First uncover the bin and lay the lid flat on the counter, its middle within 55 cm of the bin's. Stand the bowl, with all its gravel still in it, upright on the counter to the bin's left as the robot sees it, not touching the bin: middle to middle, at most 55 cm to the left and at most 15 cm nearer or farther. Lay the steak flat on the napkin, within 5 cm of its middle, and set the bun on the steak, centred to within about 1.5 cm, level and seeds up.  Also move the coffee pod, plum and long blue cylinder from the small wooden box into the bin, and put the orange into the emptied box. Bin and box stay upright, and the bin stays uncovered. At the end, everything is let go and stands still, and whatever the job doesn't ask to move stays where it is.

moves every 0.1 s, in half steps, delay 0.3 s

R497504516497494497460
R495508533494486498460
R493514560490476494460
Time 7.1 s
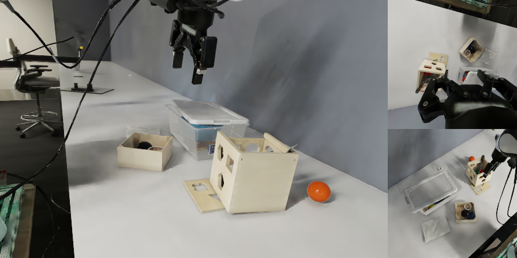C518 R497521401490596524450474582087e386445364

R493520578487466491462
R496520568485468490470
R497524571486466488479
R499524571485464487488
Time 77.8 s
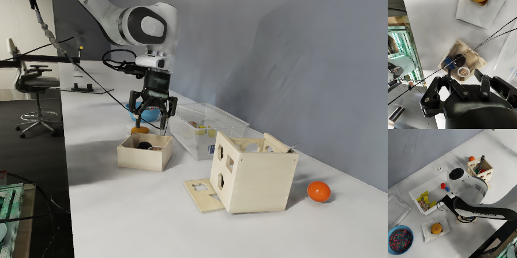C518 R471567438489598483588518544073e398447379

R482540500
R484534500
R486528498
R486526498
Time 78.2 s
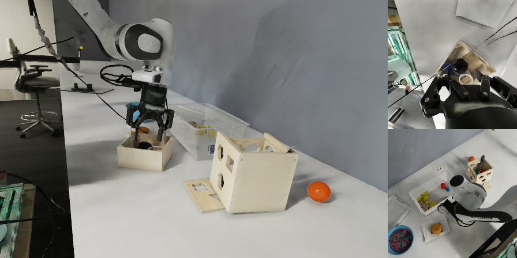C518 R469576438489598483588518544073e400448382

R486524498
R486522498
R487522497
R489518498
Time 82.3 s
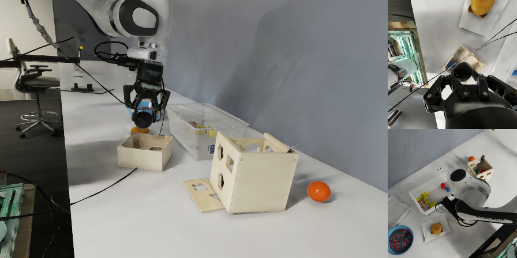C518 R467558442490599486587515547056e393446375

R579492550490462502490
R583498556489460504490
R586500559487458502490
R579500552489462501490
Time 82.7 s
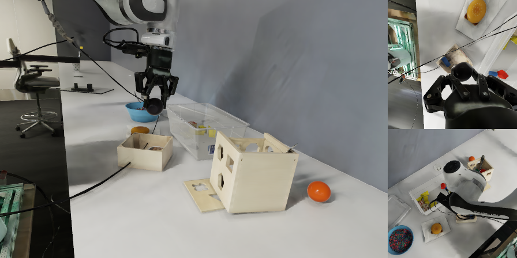C518 R475551448494599486578513562056e396447378

R583502556489460501490
R588504558490458502490
R579504550490462502490
R585512552492460501490
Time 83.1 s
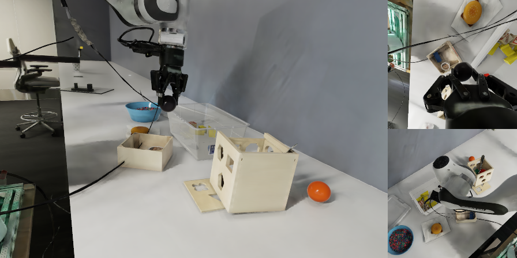C518 R484550455497599485565514574056e402449387

R590518555490458499490
R583518545490462499490
R586528548490462499490
R590536549492460501490
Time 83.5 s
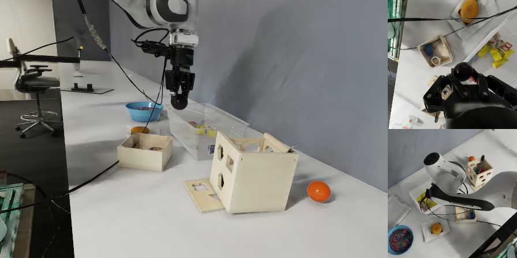C518 R492550462499599485553513584056e408452393

R585538545492464501490
R585554542492464501490
R585568539492466501490
R585578539493466499490
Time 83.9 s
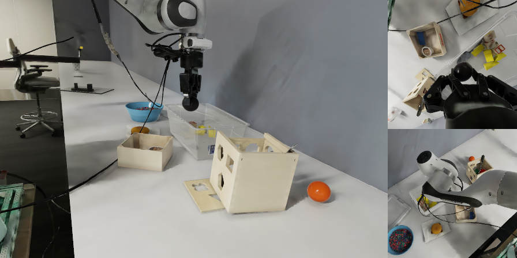C518 R502552468503599484536514592056e414457400

R570564532494474498490
R561572524494478498490
R554576517495480496490
R551580515495482496490
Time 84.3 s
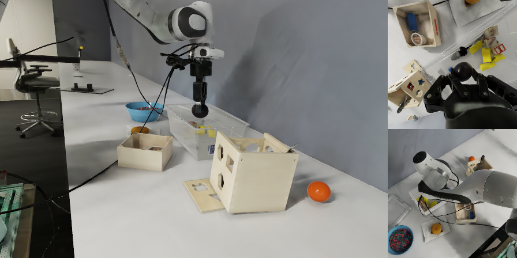C518 R510559473504599484522515596056e420464406

R546576511495484496490
R539568507495488496490
R534558506495490496490
R529548504497492497490
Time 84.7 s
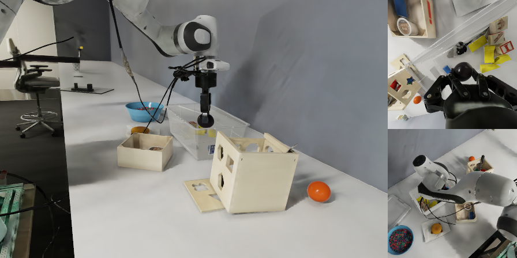C518 R516570475506598484513515598056e425470410

R526542504497492497490
R523536504496492499490
R520534504496492499490
R520534504497494497490
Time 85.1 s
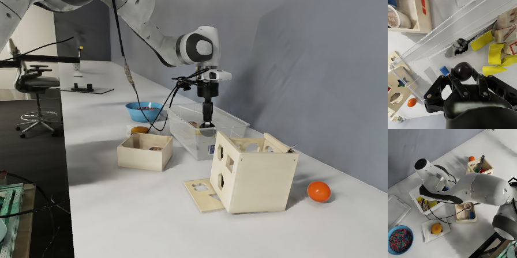C518 R519577475507598484511516598056e428473412

R522534506497494497490
R520534504497494497490
R519528503497494497490
R517524504497494497490
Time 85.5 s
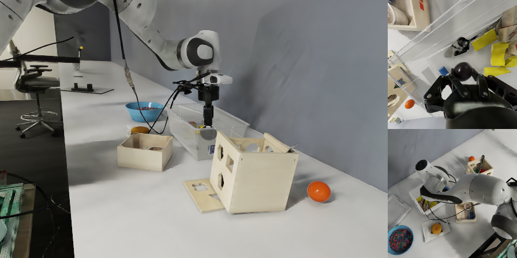C518 R519580474506598484510516598056e428474413

R516518503497494497490
R515516505496494499490
R515516505496494499490
R515516505496494499490
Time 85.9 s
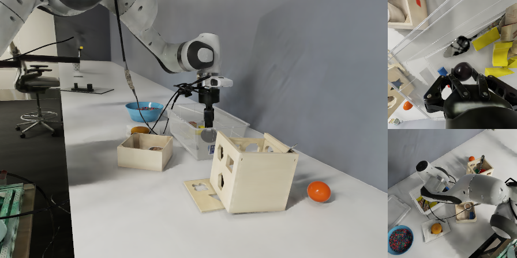C518 R520582474507598484510516598056e429475413

R513514503497496497490
R513510503
R509504502
R504502501
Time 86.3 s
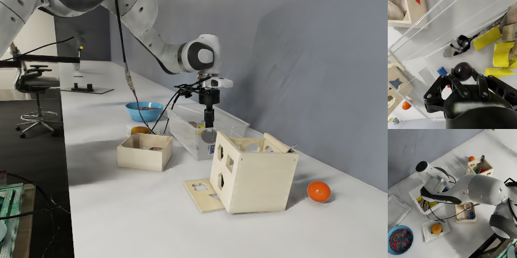C518 R521583474507598483509516598056e430476413

hold
hold
hold
hold
